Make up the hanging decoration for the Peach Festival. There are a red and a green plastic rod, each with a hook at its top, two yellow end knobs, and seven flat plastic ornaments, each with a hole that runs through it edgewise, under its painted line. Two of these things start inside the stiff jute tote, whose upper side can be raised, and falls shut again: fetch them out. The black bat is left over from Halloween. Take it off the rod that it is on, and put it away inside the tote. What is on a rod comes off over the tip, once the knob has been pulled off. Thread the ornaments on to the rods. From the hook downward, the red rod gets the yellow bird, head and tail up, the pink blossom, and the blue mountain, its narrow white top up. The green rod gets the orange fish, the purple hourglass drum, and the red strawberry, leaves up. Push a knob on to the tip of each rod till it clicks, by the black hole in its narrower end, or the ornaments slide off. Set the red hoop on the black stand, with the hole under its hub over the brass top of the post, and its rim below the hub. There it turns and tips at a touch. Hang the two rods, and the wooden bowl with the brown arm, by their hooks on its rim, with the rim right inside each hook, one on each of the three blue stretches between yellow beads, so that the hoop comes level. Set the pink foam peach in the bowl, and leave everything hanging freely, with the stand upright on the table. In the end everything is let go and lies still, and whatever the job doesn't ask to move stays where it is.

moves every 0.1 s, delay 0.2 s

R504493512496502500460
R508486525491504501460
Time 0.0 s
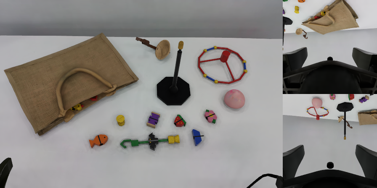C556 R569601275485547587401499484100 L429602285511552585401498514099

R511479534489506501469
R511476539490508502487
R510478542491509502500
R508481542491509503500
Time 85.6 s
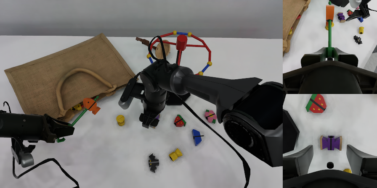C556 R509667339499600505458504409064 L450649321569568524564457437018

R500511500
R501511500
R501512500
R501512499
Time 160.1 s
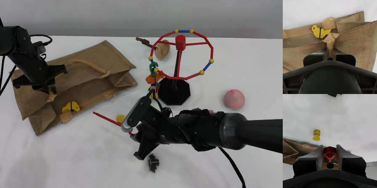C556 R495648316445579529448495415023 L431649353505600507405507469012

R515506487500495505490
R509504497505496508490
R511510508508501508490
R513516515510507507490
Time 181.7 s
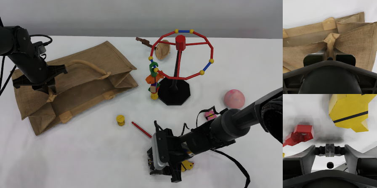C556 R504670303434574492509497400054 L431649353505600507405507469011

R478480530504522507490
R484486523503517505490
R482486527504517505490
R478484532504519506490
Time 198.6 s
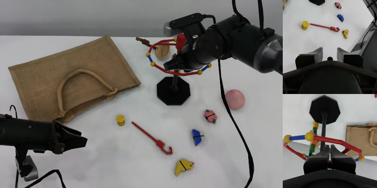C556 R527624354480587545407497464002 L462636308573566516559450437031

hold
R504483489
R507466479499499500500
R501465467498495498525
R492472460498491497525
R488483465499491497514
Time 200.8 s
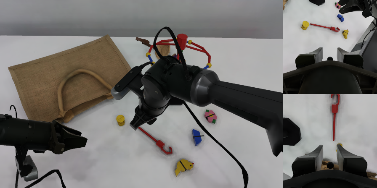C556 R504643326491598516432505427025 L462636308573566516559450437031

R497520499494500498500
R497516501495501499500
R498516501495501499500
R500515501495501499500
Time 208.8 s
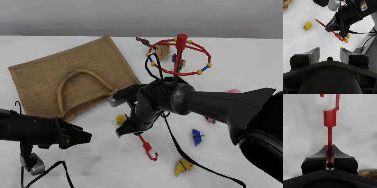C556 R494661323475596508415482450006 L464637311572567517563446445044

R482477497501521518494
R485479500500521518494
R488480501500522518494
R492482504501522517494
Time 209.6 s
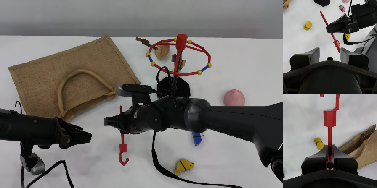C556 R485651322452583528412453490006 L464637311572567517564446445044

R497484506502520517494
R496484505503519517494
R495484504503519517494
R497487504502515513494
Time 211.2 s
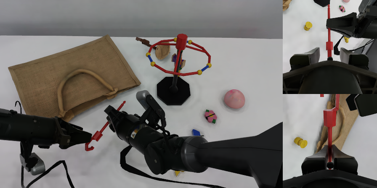C556 R479643324443553563452417527006 L464637311572567517564446445044

R502501500
hold
hold
hold
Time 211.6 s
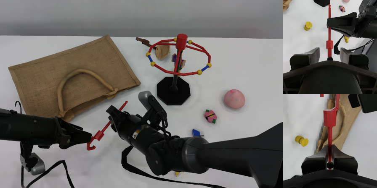C556 R480643324444553564453416527006 L464637311572567517564446445044

hold
L506506501
L511511502
L513515502500500501500
L510514501
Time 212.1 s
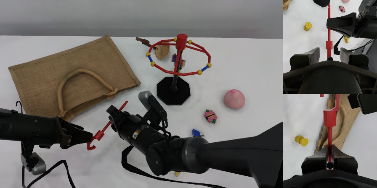C556 R480643325444553564453416527006 L464637311572567517564446445044

L508512500
L507511499
L507511499
L506511499
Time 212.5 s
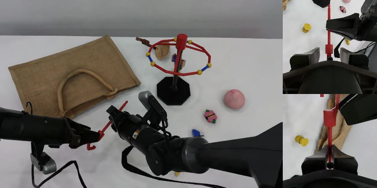C556 R480643324444553564452416527006 L468639313572567518564447445044

L506511499
L506511499
L505509498
L503507498
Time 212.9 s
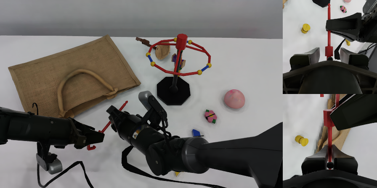C556 R480643324444553564452416527006 L471642313572567518564447445044

L501506497
L500505496
L499505496
L499505496
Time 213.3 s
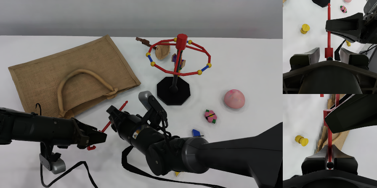C556 R480643324444553564452416527006 L472643314572567519564447445044

L500504497
L500502499
hold
L500500500500501500460
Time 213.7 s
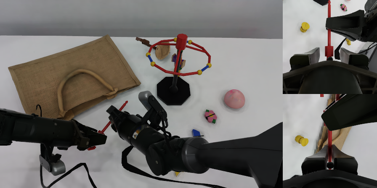C556 R480643324444553564452416527006 L472644313571568518564447445044

L500500500500501500460
L500500500500501500470
L500499500500501500483
L500499500500501500483
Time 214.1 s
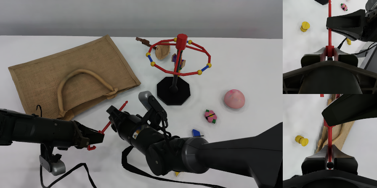C556 R480643324444553564452416527006 L471644313571568517564447445017

L500499500500500500483
R500499500500500500526
R500500500500499500526
R508493490499499499540
R517485480499498499540
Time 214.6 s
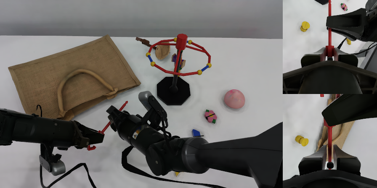C556 R480643324444553564452416527012 L471644313571568517564447445017

R518483478499498499540
R516489481497493495523 L499505493498503495490
R514497484496488490509 L498512486497507490490
R516504486495485485500 L498516480496510487490
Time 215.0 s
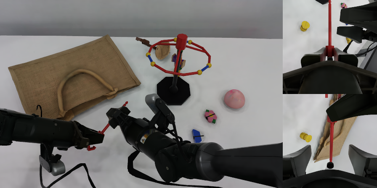C556 R484640319444554563450417527076 L471644312571568516564446445017

R520508489496484483500 L498517477495511485490
R522509489496483482500 L499510485497506489490
R523510489496483482500 L500504490499504494490
R523510487496482483500 L501500495
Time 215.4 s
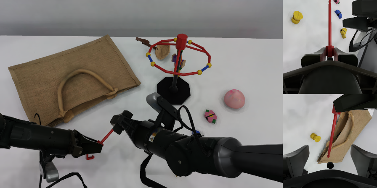C556 R489641315444566551435427523080 L470650307580559506551436443017

R523510486496481483500 L501499496
R522510485495481484500 L501499496
R521510485495480485500 L501500496
R520509485495480486500 L501500497
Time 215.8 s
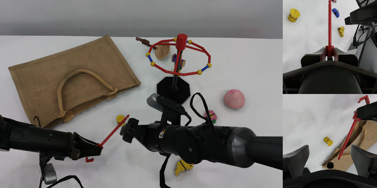C556 R497645310449578536419442512080 L470650306582557504548435442017

R519508486495480487500
R522507488494481487500
R526508489494482486500
R531509491495482484500
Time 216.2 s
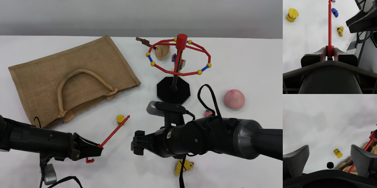C556 R503649305456587521411455499080 L471650306582557503547434441017

R534510492495483483500
R535512494495484482500
R535513495494485482500
R526509498496489486500
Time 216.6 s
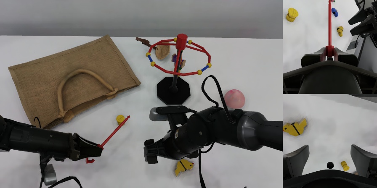C556 R512652301467594507406469483080 L471650306582556503547434441017

R522508499496491488500
R520507500497492489500
R520508500496492489500
R516506500497493491500
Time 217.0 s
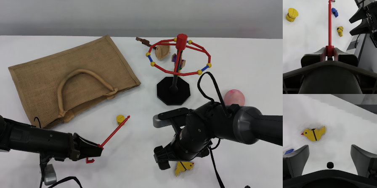C556 R521656299482598498406482471080 L471650306582556503547434441017

R513505500497494492500
R511504501498494493500
R510505501498494493500
R510505500498494493500
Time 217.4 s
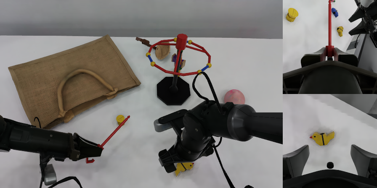C556 R526658298492599494407490464080 L471650306582556503547434441017

R509505500498494493500
R509505499498494493500
R507502500498496495500
R504500500499498497500
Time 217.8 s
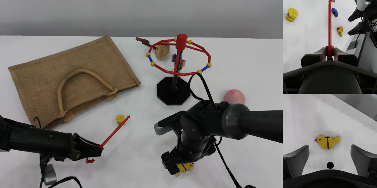C556 R529660298499600491410495458080 L471650306582556503547434441017

R502499501
R502499501
R501499501
hold
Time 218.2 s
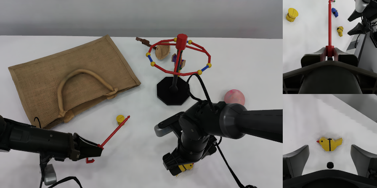C556 R530661298501600490410497456080 L471650306582556503547434441017

hold
hold
hold
hold
hold
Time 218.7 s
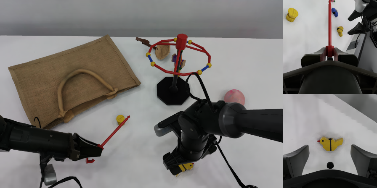C556 R530661298502599490411498455080 L471650306582556503547434441017

R500510499
R500519499
R500518500
R501518500
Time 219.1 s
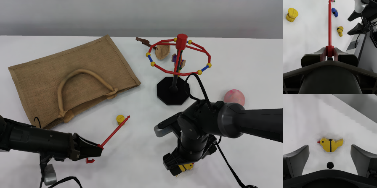C556 R530662298503599489411498455080 L471650306582556503547434441017

R501518499
R502518498
R502513498
R502511498
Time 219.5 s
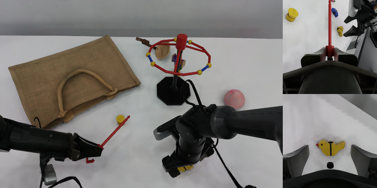C556 R530667298504599489411498455080 L471650306582556503547434441017

R501510498
R502511498
R502511497
R502511497
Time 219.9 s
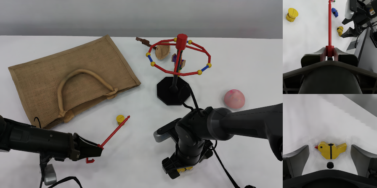C556 R530670298504599490411498455080 L471650306582556503547434441017

R501509497
R501506498
R501504498
R501503498
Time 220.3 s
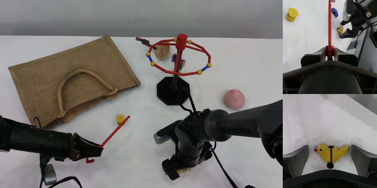C556 R530673298504599490411498455080 L471650306582556503547434441017

R501502498
R501502498
R501502498
R501502498
R501501498
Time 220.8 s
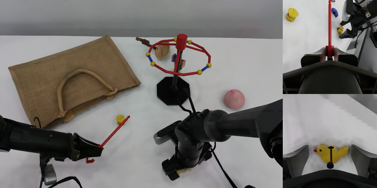C556 R530674298504599490411498455080 L471650306582556503547434441017

hold
hold
hold
R500500500500500500460
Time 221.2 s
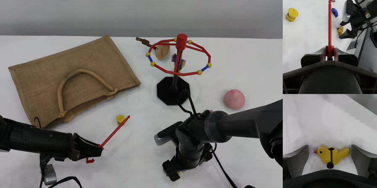C556 R531674297504599490411499455080 L471650306582556503547434441017

R500500500500500500460
R500500500500500500460
R500500500500500500460
R500500500500500500460
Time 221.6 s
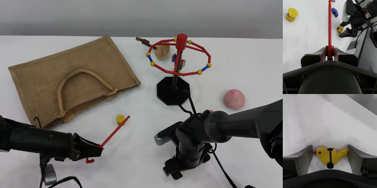C556 R531674297504599490411498455065 L471650306582556503547434441017

R500500500500500500460
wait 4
R499486501
R498473501501501500490
R492472505504506504490
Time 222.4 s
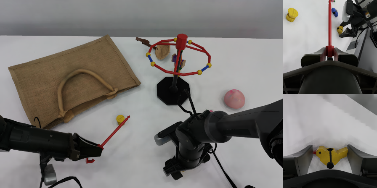C556 R531674297504599490411498455065 L471650305582556503547434441017

R486477509508511507490
R482483511511515510490
R480485509512516512490
R480485508513516514490
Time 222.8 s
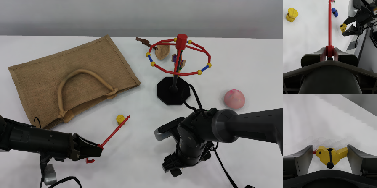C556 R529668298500600494408497461065 L471650305582556503547434441017

R479484507513516515490
R479482507512516516490
R479481507511515517490
R479480509510515518490
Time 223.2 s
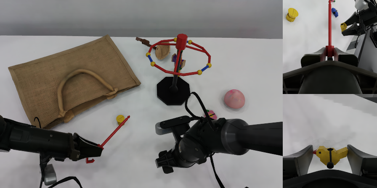C556 R523664300486599509403489477065 L471650305582556503547434441017

R479479509509514518490
R479478511508514519490
R479477513508514520490
R480477516507514520490
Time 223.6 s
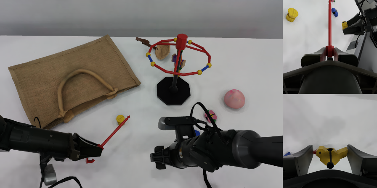C556 R517660301472593522404473493065 L471650305582556503547434441017

R481477518507514520490
R483477519506515520490
R485476521506515521490
R486476523505515521490
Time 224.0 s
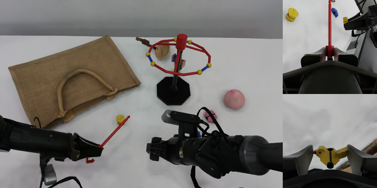C556 R511655306459585534411455504065 L471650305582556503547434441018

R486475525505514522490
R485476529504512522490
R483479531503511523490
R480484536501509522490
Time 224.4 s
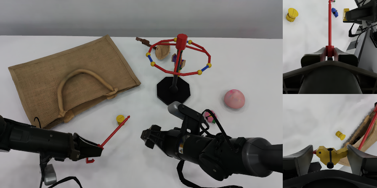C556 R507649312449572546425436516065 L471650305582556503547434441018

R477486539501508522490
R480487534501505517490
R481488528502504514490
R482490524502503512490
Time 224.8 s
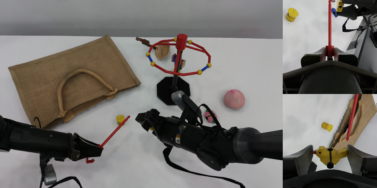C556 R502647321441561552441423523065 L471650305582556503547434441018

R482491522503503511490
R485491520503502509490
R487491512503501506490
R489492505502501504490
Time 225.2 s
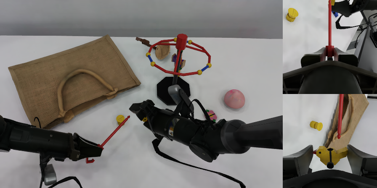C556 R497647328436553556452416526065 L471650305582556503547434441018

R490493501502501503490
R489494499503500503490
R489493498503499502490
R489494498503499502490
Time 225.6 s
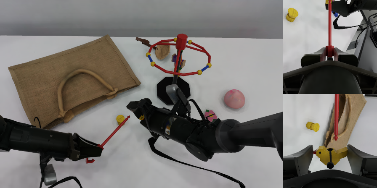C556 R495647329436551557455415527064 L471650305582556503547434441018

R491494499503499502490
R493494501503500502490
R495493503
R496494503
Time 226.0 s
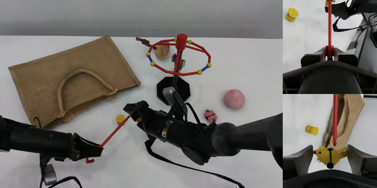C556 R493647328435551557456414526064 L471650305582556503547434441018

R496494503
R496494503
R496495502
R497496502
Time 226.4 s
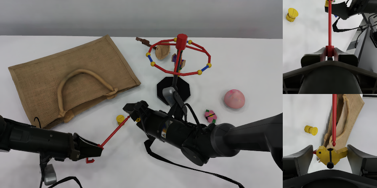C556 R492647328435550558456414525064 L471650305582556503547434441018

R497497502
R499498501
hold
hold
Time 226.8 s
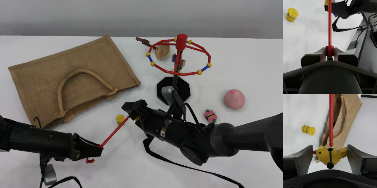C556 R492646328435548558457413524064 L471650305582556503547434441018

hold
R500500499
R499500498
R498500497
R498501497
R498501497
R499501497
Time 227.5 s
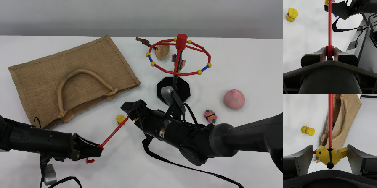C556 R491646328434548558457413524064 L471650305582556503547434441018

R498501497
R498501497
R497502495
R496503494
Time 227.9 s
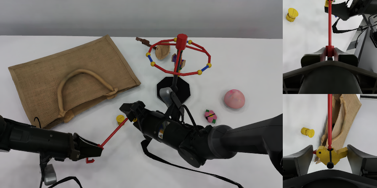C556 R490646327434548558457413524064 L471650305582556503547434441018

R497503495
R497502495
R496502494
R497502495
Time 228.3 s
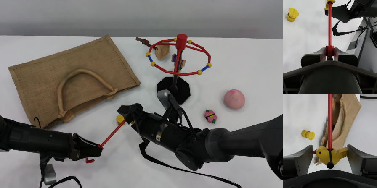C556 R489646326434548558457413524064 L471650306582556503547434442018

R498502497
R499501499
hold
hold
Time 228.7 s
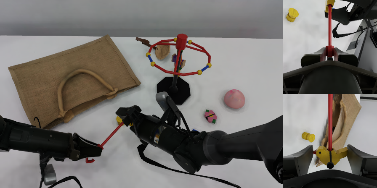C556 R488646325434548558457413524064 L471650306582556503547434442018

R495502494
R490503488
R486504484
R485503483
R490502489500500500522
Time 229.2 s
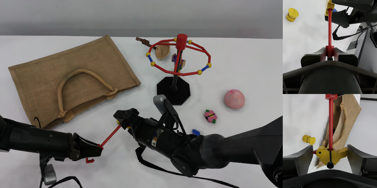C556 R486647322434548558457413524064 L471650306582556503547434442018

R495501495500500500522
R498500499500500500518
hold
hold
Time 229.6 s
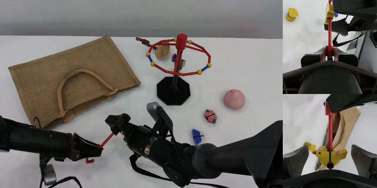C556 R482648318434548558457413524082 L471650305583556503547434442018

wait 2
R512495492498500499500
R523489484497500498500
R527488481497501498500
R532499487492501494500
